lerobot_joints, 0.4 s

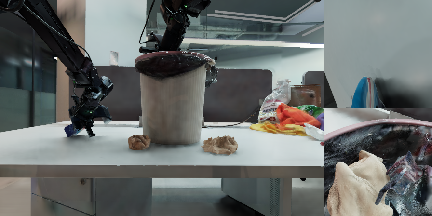R joints 30 130 135 -41 4 2, 552 15 230, 70 35 -62, 45 -89 0, 42. L joints -12 138 105 -25 -41 39, 569 313 28, 50 57 -66, -38 -54 -75, 11. Camera -47 -18 112, 100 3 -1, 3 -100 2
{"right_j1.pos": 30.2, "right_j2.pos": 130.3, "right_j3.pos": 134.9, "right_j4.pos": -40.5, "right_j5.pos": 3.9, "right_j6.pos": 2.2, "right_grip.pos": 47, "left_j1.pos": -11.8, "left_j2.pos": 138.0, "left_j3.pos": 105.1, "left_j4.pos": -24.7, "left_j5.pos": -41.0, "left_j6.pos": 39.0, "left_grip.pos": 12}

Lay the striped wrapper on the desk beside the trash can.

{"right_j1.pos": 30.2, "right_j2.pos": 130.3, "right_j3.pos": 135.3, "right_j4.pos": -41.3, "right_j5.pos": 3.8, "right_j6.pos": 2.2, "right_grip.pos": 0, "left_j1.pos": -11.7, "left_j2.pos": 138.0, "left_j3.pos": 104.9, "left_j4.pos": -24.7, "left_j5.pos": -41.2, "left_j6.pos": 39.0, "left_grip.pos": 0}
